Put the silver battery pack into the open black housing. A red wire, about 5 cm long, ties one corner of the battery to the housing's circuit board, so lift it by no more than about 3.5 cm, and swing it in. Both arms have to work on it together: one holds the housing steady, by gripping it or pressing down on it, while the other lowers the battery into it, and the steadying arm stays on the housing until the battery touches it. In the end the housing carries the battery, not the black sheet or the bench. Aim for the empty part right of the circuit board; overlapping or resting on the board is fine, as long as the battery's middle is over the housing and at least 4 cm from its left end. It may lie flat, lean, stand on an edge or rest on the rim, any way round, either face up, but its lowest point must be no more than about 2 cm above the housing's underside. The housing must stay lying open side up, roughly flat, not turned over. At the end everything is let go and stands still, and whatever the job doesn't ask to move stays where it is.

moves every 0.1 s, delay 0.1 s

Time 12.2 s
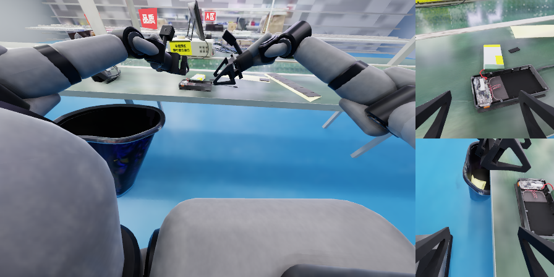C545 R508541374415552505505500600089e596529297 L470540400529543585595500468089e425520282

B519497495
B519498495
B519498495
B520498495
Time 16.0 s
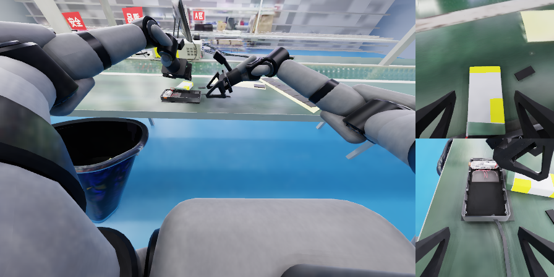C545 R501555375414551502503500600089e593537300 L472551402519570569596500474078e438516293

R494508502 L503499501496499501500
R494508502 L506500500496500501500
R494507502 L504502500496500501500
R494507502 L501503500496500501500
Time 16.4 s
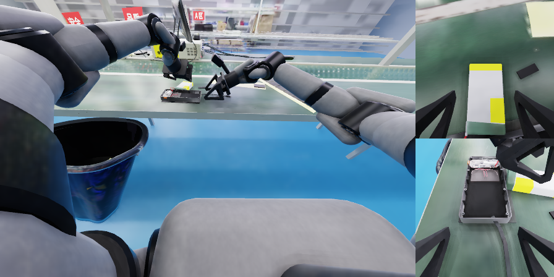C545 R499557375414550502503500600089e592539301 L472553402516575564597500475078e443513294

R496506502 Le512488500
R498503502 L502496501e509488498
R499502502 L503492501
R499501501 L504493502
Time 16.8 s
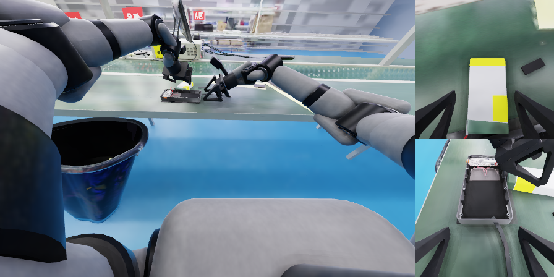C545 R498559375414550502502500600089e591539301 L472555402515578561597501475078e446511295

R499501501 L503494502
L503495502
L502496501
L501498501
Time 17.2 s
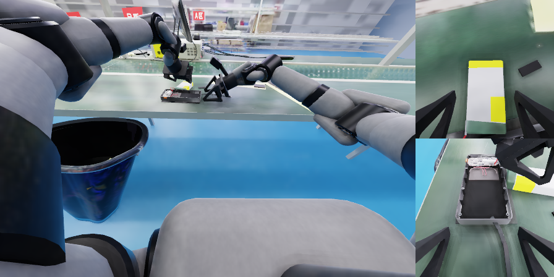C545 R498559376414550502503500600089e591540301 L472554402515577562597501475078e446511295

hold
hold
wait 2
R494503500 L500505500
R489505501 L500509501
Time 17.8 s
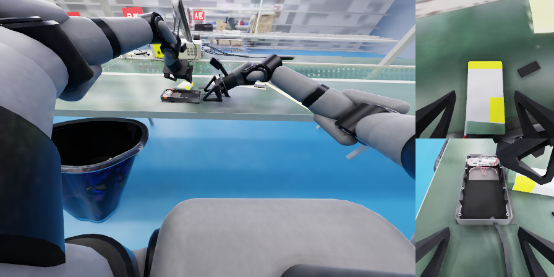C545 R497559376414550503503500600089e591540302 L473554402516577562597500475078e446511295

R491504500 L500510499
R493501501 L500511498
R494500502500501501500 L500511498e504495498
R493500501 L498513498e505494498
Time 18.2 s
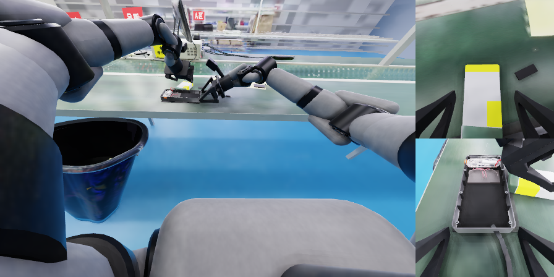C545 R494560376413550503503500600089e589541303 L474555403517576563597499475078e446511295

R493500500 L497508499
R493500500 L502502500
R493500500 L501506499
R495501501 L500507499
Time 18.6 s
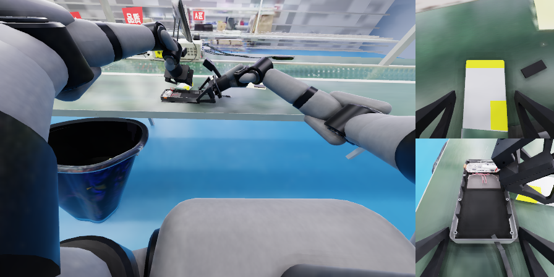C545 R491560376413549503503499600089e587541304 L473558403516576563597500475078e447510294

R498501501499500499478 L500506498499500500466e504496499
R501500501499500499478 L500506498499500501466e504496499
R502500500499500500489 L499503499499500501480
R502501500499501500489 L500501499499500500488
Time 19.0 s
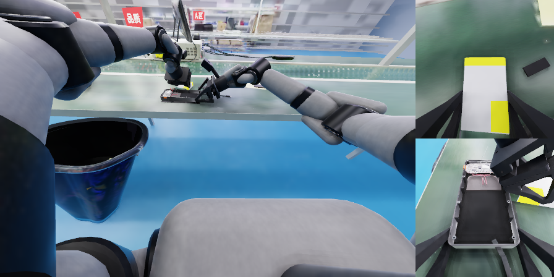C545 R489561376413549503503500600079e586542304 L473560403516577562597500475056e448509294

R502500500500500499489 L500501499500500500488
L500501499500500500488
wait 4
R501503500 L501490500
R501505500 L501478500501500500490
R500504500 L500473501
R500503500 L500472503503499499490
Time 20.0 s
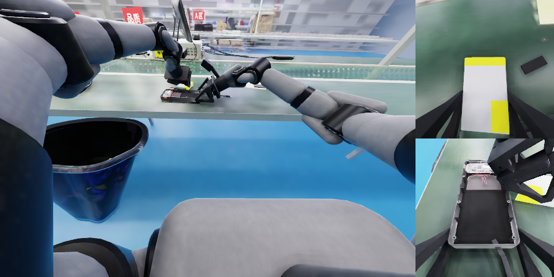C545 R489561376413549503503500600079e586542304 L473558402516578561597500475056e448508294

R500503500 L499482501503503499490
R500503500 L499491497501507499490e500491493
R500503500 L495495493501512501490e495490489
R500503500 L492492493502515501490
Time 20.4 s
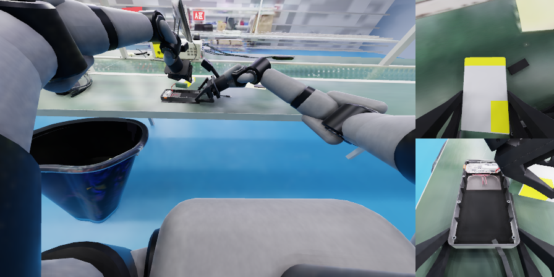C545 R489561376413549503503499600079e586542304 L475554400524577559593499464056e448505291

R500502500 L491491492502516500490
L493492491502517501490
L496493490502517501490
L496494490502517500490
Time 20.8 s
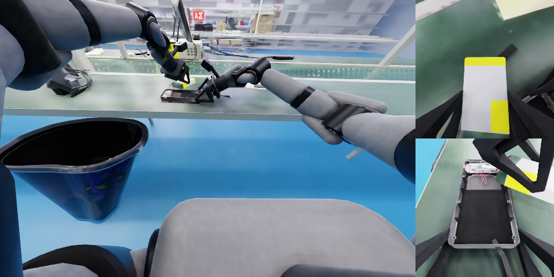C545 R489561376413549503503499600079e586542304 L474553396537576553583498445056e445504288

L496494490502518500490
L496495490502517501490
L497495490502517501490
L499495489501518501490
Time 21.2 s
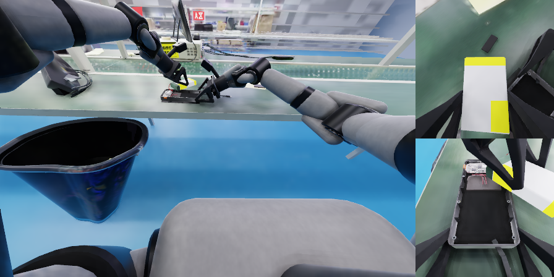C545 R489561376413549503503499600079e586542304 L475553392550576543566499425056e442503285

L499496489501518501490
L499496490501517500490
L498498490501517500490
L496499491501516500490
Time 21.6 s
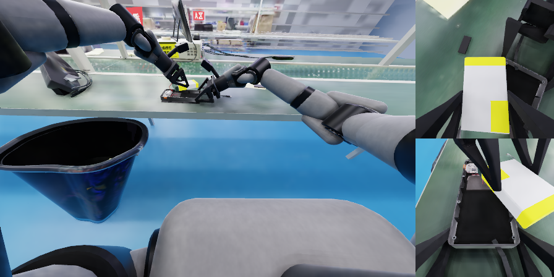C545 R489561376413549503503499600079e586542304 L477552386560575527543499410056e440503284

L498498491501517500490
L500497491501517500490
L499496496501509500490
L500497497501508500490
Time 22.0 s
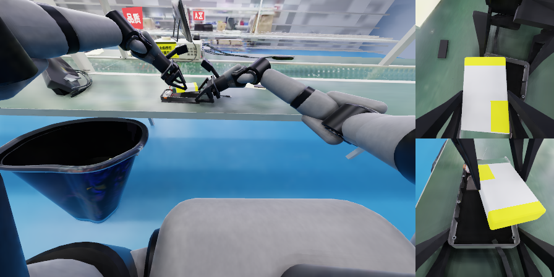C545 R489561376413549503503499600079e586542304 L478553382565575513521499402056e440505285

L502497495501510501490
L503497495501510500490
L502497498501507500490
L501497498501507500490
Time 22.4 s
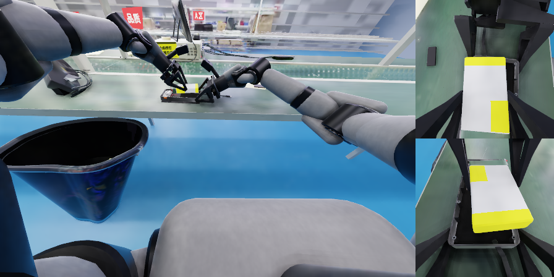C545 R489561376413549503503499600079e586542304 L479553379566575505508499400056e440506286

L501498496500509500490
L502498496500510500490
L501498499501505500490
L500498501
